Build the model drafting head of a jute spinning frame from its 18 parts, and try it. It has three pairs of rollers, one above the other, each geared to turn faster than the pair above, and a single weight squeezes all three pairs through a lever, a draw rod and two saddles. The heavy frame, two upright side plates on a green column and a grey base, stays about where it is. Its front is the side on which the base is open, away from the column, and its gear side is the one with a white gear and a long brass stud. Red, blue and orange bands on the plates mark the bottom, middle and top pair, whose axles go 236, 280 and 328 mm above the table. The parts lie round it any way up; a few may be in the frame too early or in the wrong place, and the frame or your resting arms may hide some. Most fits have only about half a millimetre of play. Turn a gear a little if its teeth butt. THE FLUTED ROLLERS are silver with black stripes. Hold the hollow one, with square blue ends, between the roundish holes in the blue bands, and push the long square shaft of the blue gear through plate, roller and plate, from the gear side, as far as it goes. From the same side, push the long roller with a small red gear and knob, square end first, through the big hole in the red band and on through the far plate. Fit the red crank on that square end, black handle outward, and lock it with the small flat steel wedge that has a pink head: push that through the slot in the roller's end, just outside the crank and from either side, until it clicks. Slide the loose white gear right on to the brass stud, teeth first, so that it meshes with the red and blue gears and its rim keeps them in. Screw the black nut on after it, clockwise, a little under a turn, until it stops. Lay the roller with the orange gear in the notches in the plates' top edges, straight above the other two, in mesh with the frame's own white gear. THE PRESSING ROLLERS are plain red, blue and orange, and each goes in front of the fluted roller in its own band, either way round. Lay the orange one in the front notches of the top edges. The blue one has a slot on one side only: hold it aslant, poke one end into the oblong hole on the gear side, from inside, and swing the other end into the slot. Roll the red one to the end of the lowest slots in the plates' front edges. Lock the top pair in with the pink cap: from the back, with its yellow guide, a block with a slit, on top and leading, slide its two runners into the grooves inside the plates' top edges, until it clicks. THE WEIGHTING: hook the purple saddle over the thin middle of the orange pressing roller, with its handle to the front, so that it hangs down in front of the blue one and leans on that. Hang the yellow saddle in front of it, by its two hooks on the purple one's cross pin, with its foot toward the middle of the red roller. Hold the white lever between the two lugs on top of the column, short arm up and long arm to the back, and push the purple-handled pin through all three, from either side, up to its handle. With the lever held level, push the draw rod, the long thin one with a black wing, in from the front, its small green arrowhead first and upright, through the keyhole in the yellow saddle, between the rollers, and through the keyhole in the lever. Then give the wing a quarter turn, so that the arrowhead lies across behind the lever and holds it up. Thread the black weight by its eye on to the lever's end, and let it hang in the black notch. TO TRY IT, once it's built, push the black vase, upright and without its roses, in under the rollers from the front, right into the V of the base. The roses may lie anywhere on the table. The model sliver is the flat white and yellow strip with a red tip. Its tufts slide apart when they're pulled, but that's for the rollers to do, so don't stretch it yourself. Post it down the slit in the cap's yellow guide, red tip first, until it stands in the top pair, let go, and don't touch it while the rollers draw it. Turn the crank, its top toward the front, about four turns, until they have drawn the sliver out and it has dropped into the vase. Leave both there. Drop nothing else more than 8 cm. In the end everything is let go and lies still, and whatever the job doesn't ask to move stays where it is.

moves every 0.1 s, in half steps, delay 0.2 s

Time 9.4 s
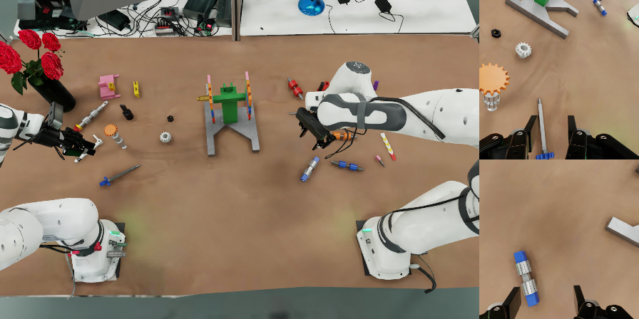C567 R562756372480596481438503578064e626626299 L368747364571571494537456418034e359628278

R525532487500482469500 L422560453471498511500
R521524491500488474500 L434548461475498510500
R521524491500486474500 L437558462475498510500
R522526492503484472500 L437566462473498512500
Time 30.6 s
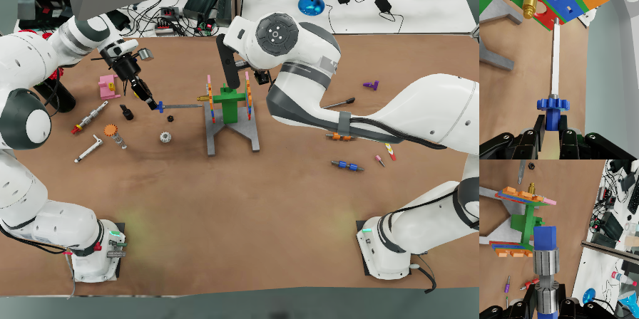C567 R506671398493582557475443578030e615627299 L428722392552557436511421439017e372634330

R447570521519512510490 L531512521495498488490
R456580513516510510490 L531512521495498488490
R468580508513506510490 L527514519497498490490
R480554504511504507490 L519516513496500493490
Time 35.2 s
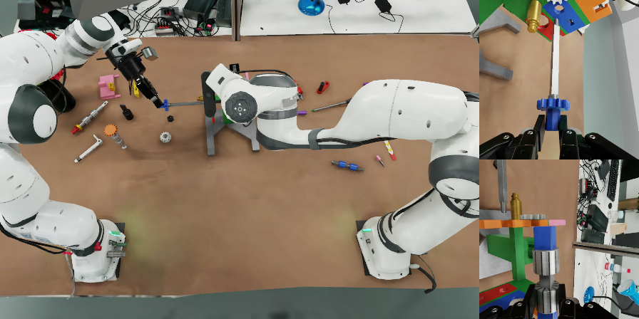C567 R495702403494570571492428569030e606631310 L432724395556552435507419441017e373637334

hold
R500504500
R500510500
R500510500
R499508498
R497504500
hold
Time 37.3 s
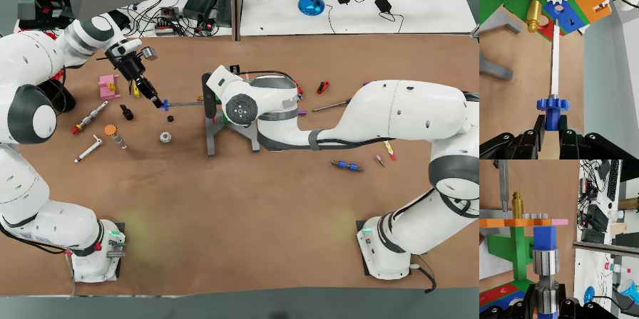C567 R495704403494570572492428569030e606631310 L432724395556552436508420441017e373637334

R497508500
R497506500
R497506500
R497506500
R497506500
R498506501
hold
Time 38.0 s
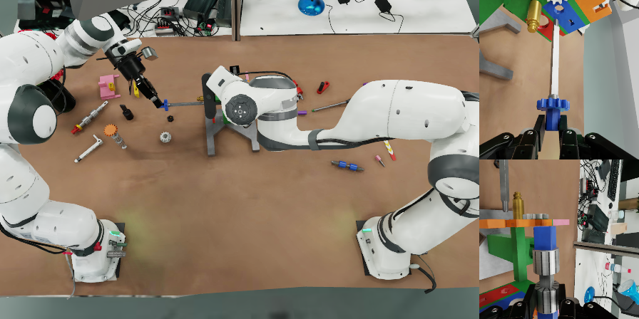C567 R495704403494570571492428569030e606631310 L432724395556552436508420441017e373637334

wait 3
R500512500
R500524500
R500538500
R499548498
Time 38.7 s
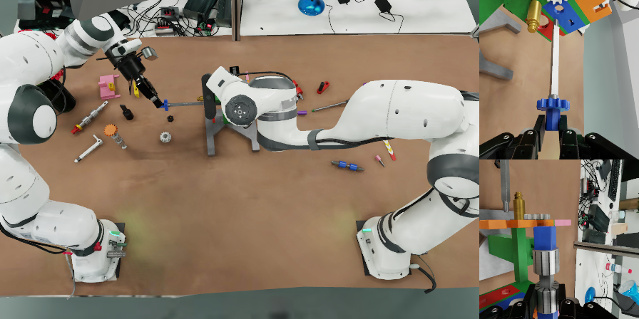C567 R495705403494570572492428569030e605631311 L432724395556552436508420441017e373637334

R499554498
R499550498
R499544498
R499540498
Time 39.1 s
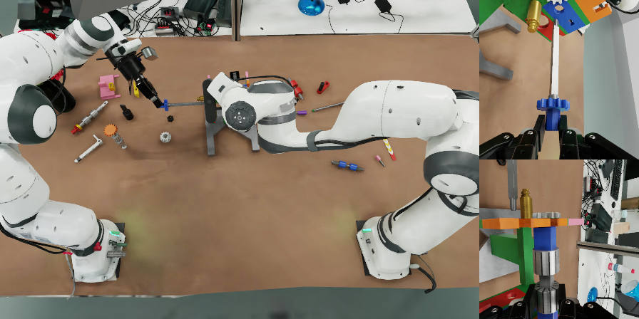C567 R495712403495570571492428569030e604632312 L432724395556552436508420441017e373637334

R499526498
R499524498
R499520498
R499520498
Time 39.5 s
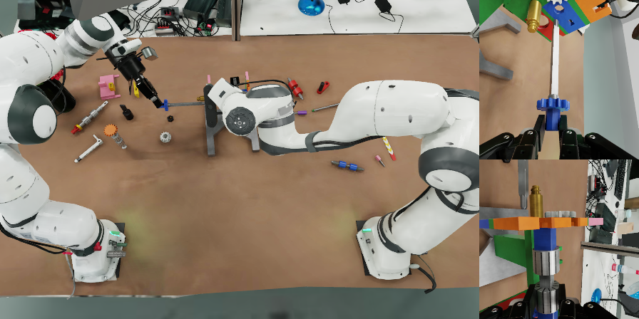C567 R495718403495570571492429570030e603633314 L432724395556552436508420441017e373637334

R499518498
R499518498
R499518498
R499518498
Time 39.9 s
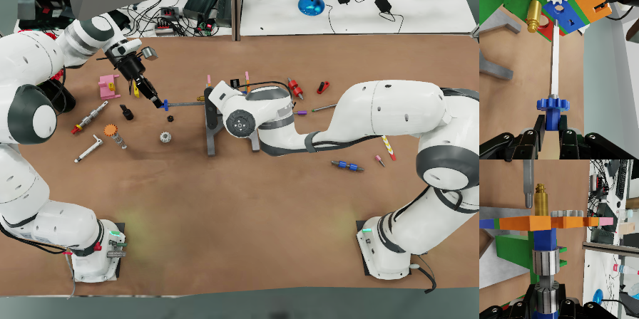C567 R495721403495570571492429570030e602634315 L432724395556552436508420441017e373637334

R499514498
R499508498
R499504496
hold
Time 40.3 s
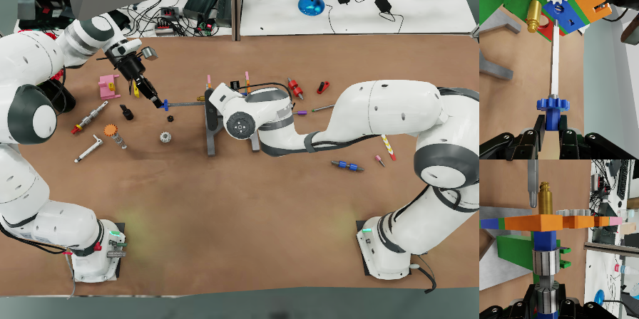C567 R495723403495570571492429570030e602634316 L432724395556552436508420441017e373637334

hold
hold
hold
hold
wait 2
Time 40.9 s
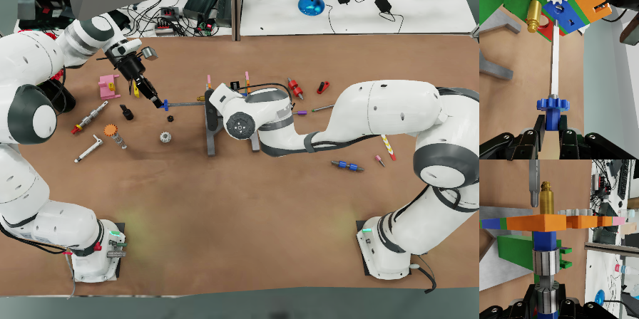C567 R495723403495570571492429570030e602634316 L432724395556552436508420441017e373637334

hold
hold
hold
hold
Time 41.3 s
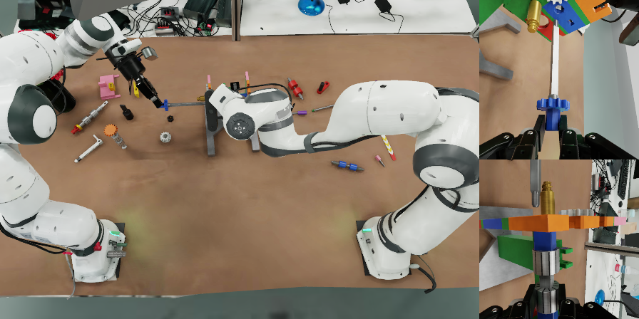C567 R495723403495570571492429570030e601634316 L432724395556552436507420441017e373637334

R499496498 L504498502497500497490
R500498500502500499490 L510496502496498495490
L514494504496498493490
L517496504494498492490
L511498504495498494490
L508500504496500495490
L504502505
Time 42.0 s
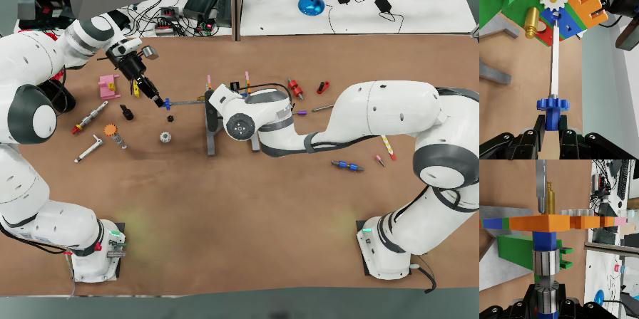C567 R495723403495570571492428569030e601634316 L434723395558550436506419442017e373637334

L503502503
L503502503
L503502503
L503502503
L503502503
L501504504
L501502504
hold
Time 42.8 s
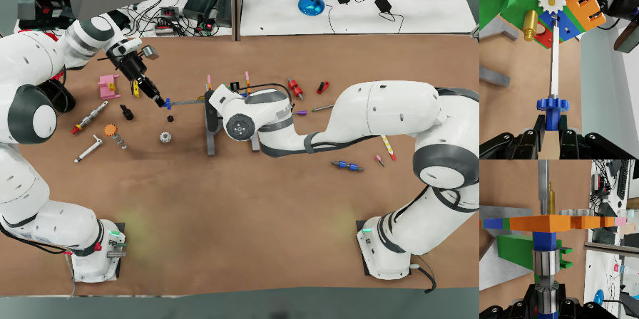C567 R495723403495570572492428569030e601634316 L434723395559550436506419442017e373637334

L500498503
L498496504
L498496504
L498496504
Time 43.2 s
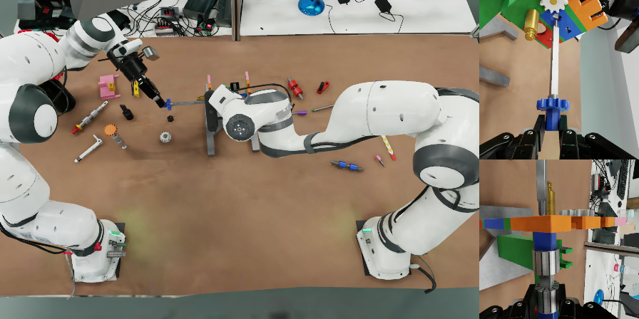C567 R495723403495570572492428569030e601634316 L434723395559549436505418442017e373637335

R498496501 L505496503
R500496503 L511496504502500499490
R500496503 L512496505
R500496503 L509498505
R500496503 L505500506
R500496503 L504500507
R500496503 L504500507
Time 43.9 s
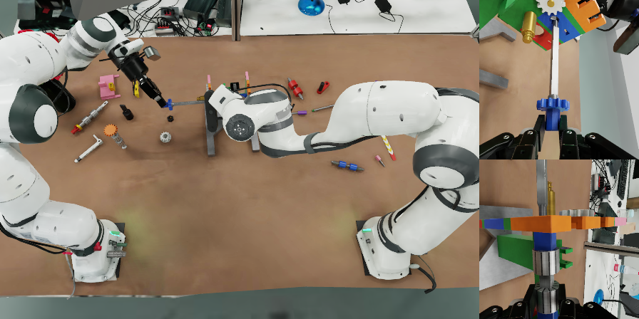C567 R495723403495569572492428569030e601634316 L435723395559549436505418443017e373637335

R500496503 L504500507
L504500507
L504500507
L504500507
L502500506
L501500504
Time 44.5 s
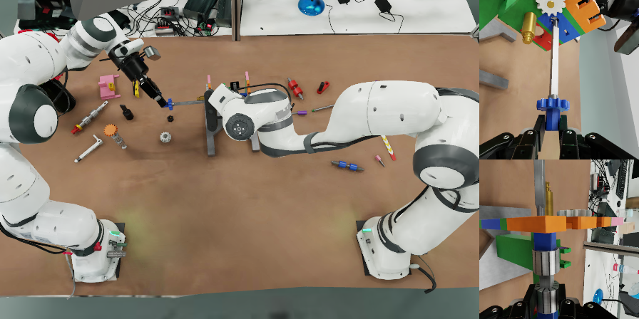C567 R495723403495569572492428569030e601634316 L436723395559549436505419442017e373637335

hold
hold
hold
L500502503
L501502502
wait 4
L507500502
L513500503
L513500503
L508500501
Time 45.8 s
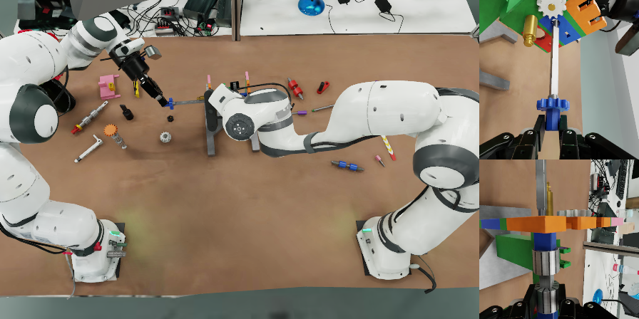C567 R495723403495569572492428569030e601634316 L437723396559549436504419441017e373637335

L504500502
hold
hold
L507500499
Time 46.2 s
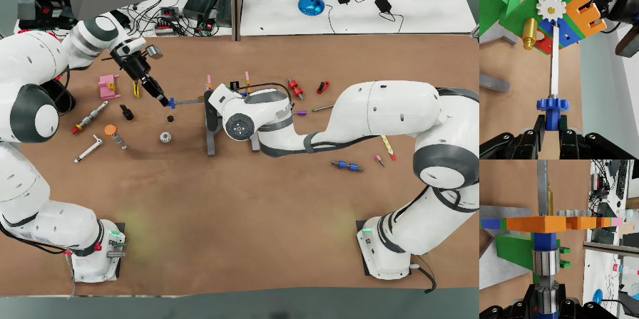C567 R495723403495569572492428569030e601634316 L437723396559549436504419441017e373637335

L513500500
L513502500
L510502499
L507502499
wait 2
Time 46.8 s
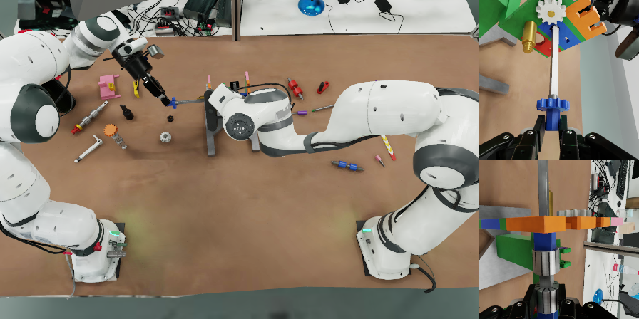C567 R495723403495569572492428569030e601634316 L439723396560549436504419442017e374637336

hold
L507504499
L513504500
L513504500
L510504499
L506504501
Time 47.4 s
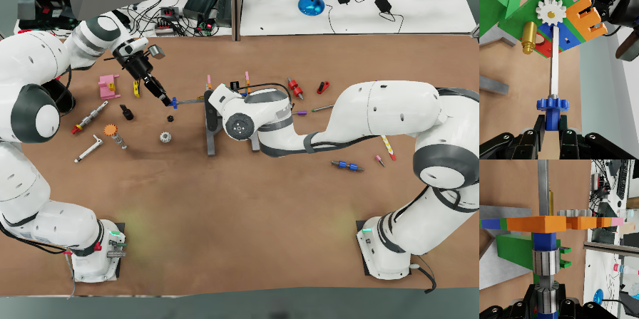C567 R495723403495570572492428569030e601634316 L440723396559549436505419442017e374638336

L503504500
hold
hold
hold
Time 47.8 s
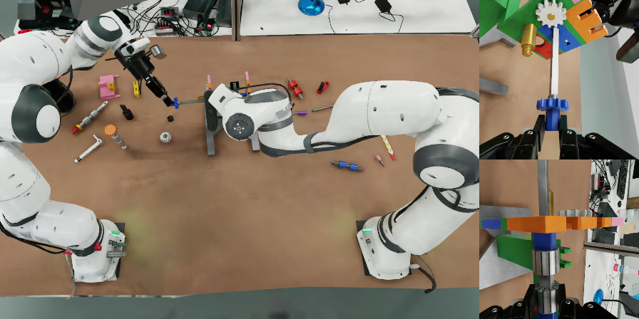C567 R495723403495570572492428569030e601634316 L441723396559549436505419442017e374638336

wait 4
L506502501
L511502501
L510500502
L507500502
L505498503
hold
hold
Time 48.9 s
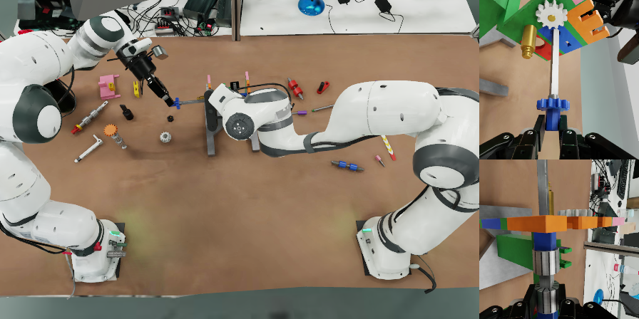C567 R495723403495570572492428569030e601634316 L442723396559549436505419442017e375638336

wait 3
L503498503
L507498505
L507498505
L505498503
hold
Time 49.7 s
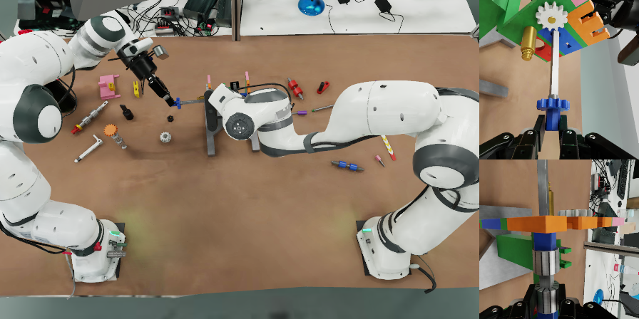C567 R495723403495570572492428569030e601634316 L443723396559549436505419442017e375638336

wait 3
L510498502
L521498503
L532500504
L537500503
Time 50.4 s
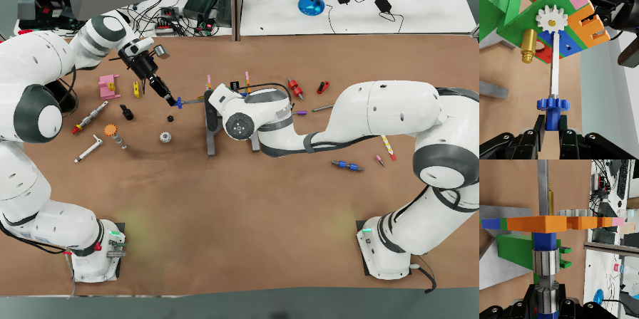C567 R495723403495570572492428569030e601634316 L444723397559549436505419442017e375638337

L538500502
L535500502
L535500502
L535500502
